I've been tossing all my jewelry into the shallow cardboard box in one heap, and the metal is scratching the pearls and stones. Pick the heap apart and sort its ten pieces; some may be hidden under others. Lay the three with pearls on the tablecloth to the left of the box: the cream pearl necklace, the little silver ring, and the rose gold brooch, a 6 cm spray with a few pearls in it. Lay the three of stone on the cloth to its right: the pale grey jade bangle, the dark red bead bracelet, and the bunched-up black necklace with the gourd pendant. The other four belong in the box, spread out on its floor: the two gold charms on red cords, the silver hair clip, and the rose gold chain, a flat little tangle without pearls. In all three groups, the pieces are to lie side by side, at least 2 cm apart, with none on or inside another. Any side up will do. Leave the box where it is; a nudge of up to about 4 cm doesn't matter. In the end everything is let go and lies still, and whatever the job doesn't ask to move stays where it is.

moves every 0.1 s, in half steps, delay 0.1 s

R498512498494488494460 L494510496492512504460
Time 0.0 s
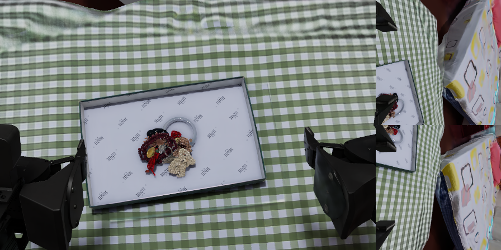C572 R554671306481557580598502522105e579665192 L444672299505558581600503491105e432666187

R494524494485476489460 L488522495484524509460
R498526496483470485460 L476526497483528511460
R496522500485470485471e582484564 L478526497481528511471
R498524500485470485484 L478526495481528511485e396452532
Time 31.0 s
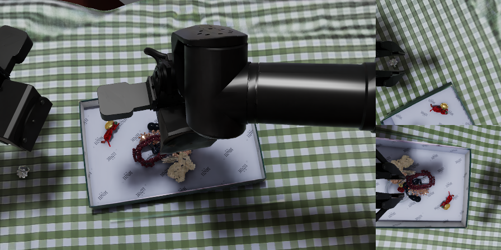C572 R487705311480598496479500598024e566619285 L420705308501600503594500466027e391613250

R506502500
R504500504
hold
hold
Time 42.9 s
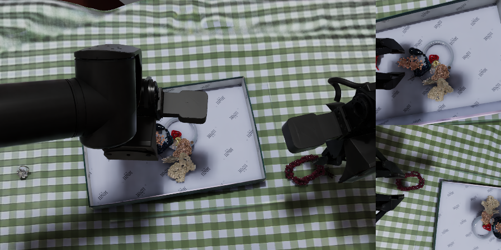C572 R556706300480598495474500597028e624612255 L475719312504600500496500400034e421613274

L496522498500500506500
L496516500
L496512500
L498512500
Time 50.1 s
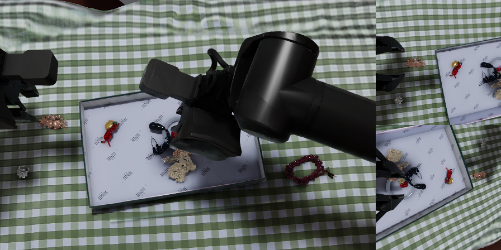C572 R493708315461591511526500597028e580638273 L423705321520598499497500400039e390605252

hold
R480514505498500496500
R461524510497500490500
R447530513497498488500
R447530515497498488500
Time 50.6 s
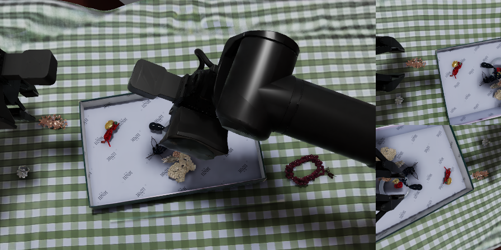C572 R488711315464593509526500597028e573638274 L423705321520598499497500400039e390605252

R457534514497500488500
R467534512497500488500
R480528509500500492500
R492524506500500494500
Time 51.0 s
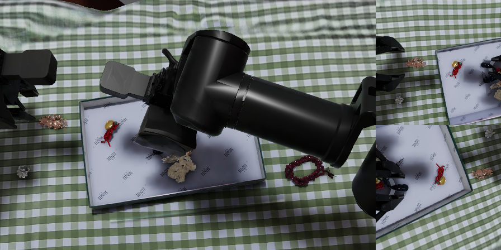C572 R480718317471596507525501597028e559637276 L423705321520598499497500400039e390605252

R500524504e480492503
R500522502500500496500
R502518506
R500510504
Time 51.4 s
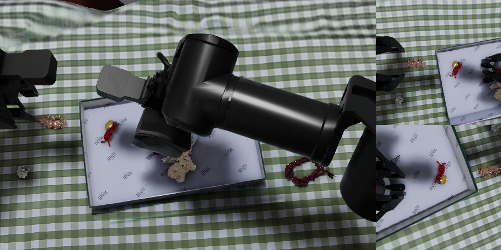C572 R480722318474596506525501597028e555636276 L423705321520598499497500400039e390605252

R500508502
R500512500
R500514500
R500516498
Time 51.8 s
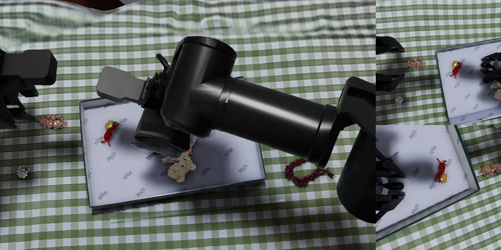C572 R480724318474596507525500597028e554636276 L423705321520598499497500400039e390605252

R500512500
R500508498
hold
hold
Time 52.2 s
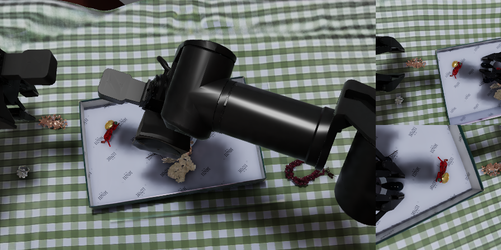C572 R480726318474596506525500597028e553637275 L423705321520598499497500400039e390605252

hold
hold
R500500502500498498472
R498500502500498498472
R498490498500498498481
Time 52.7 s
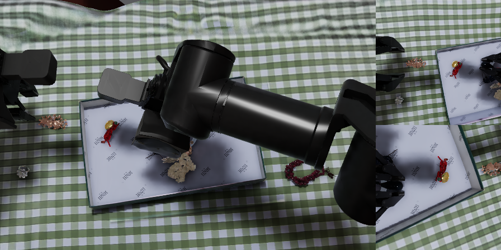C572 R480726318475597507525500597017e553637276 L423705321520598499497500400039e390605252

R500482500500500500485
R500462502500500500485
R502450506502500500485
R506428508
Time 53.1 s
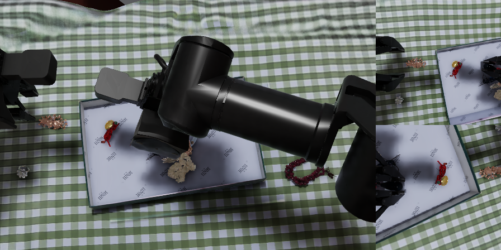C572 R480722317476597506524501597016e554635277 L423705321520598499497500400039e390605252

R514414507
R531408510
R540410508
R553420509
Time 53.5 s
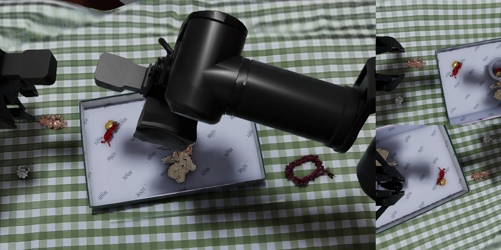C572 R484707317475597506524500597016e561630280 L423705321520598499497500400039e390605252

R554426507e561454519
R535454508e539464514
R517480513
R502496504
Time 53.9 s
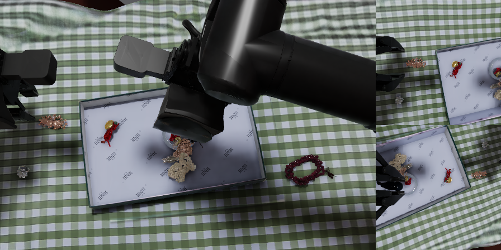C572 R491696317475597506524500597016e570625282 L423705321520598499497500400039e390605252

hold
hold
hold
hold
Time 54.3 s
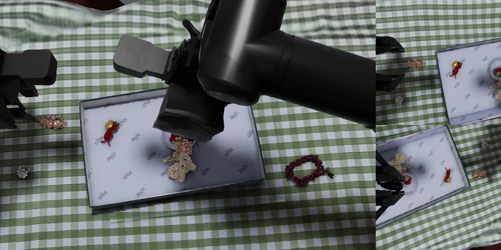C572 R491695318475597507524500597016e570625282 L423705321520598499497500400039e390605252

hold
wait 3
R528502502
R556502505498500498490
R573502508500502496490
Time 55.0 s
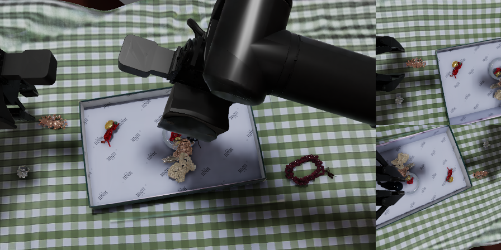C572 R495696318475597506524500597016e573624282 L423705321520598499497500400039e390605252

R571500508500500496490
R568500506e558466499
R571500510500500496490e558462497
R575500512
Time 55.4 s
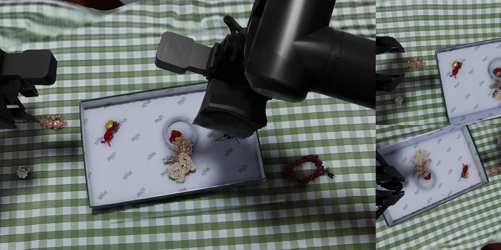C572 R509696319477597505524501597016e585620281 L423705321520598499497500400039e390605252

R573500508
R572502506500500498490
R573502508500500496490
R570500506
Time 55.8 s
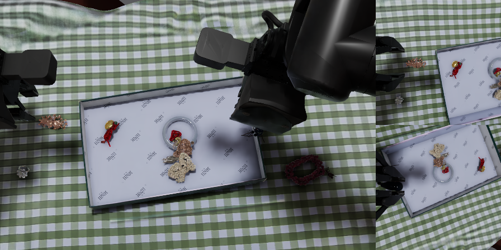C572 R524696321479598505524501597016e595615279 L423705321520598499497500400039e390605252

R570500506500500496490
R570502506
R571502508500498496490
R573502508
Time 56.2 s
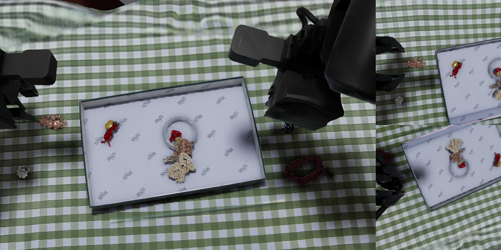C572 R538697322482598504524501597016e604611275 L423705321520598499497500400039e390605252

R570500506
R572502506500502498490
R572502506500502496490
R570502506 L528502492500510500525
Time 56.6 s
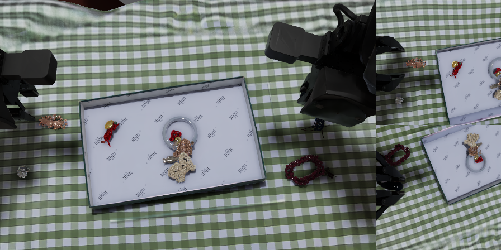C572 R552697323484599504524500597016e612607270 L423705321520598499497500400039e390605252

R571500508500500496490 L555502483500520500525
R573502508 L575504478500526500518
R573502508 L575504478500526502505
R570514506500500496490 L573504478500526502500
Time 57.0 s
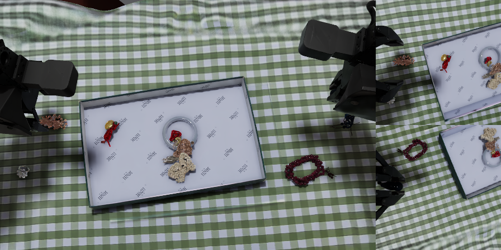C572 R566697325486599503524500597016e617605265 L433705318519598497484500401063e392605254

R566524506498500494490 L573504478500528502500
R540546502498500492490 L571504476502528502500
R522564501497502490490e484536509 L573504476502526504500e519512519
R496572494495500490490e473544518 L573504476502526504500e523514521
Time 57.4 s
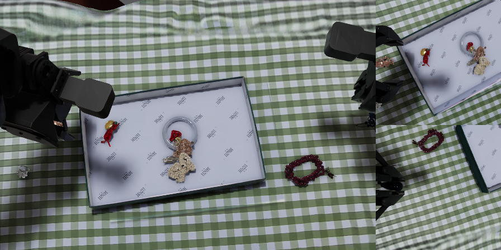C572 R578703326490599503524499597016e619606263 L447706314517598495467501406063e396605258

R488568495496500492490 L577504476500526502500
R480560499498500494490 L573502476500526504500
R480556503498500494490 L571504476502526506500
R480552501498500494490 L571504476502528504500
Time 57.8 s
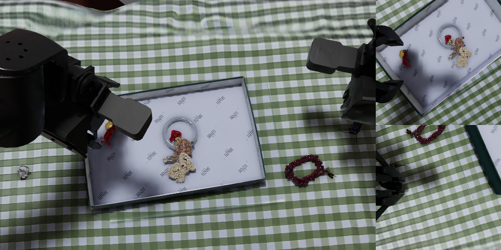C572 R576715326496600501524500597016e613613267 L461706310513599493450501413063e401607263

R482548503498500494490 L571504476502528504500
R486540501 L565504478502524504500
R486532501498498496490 L561504479502522504500
R492520500 L549504483502518504500
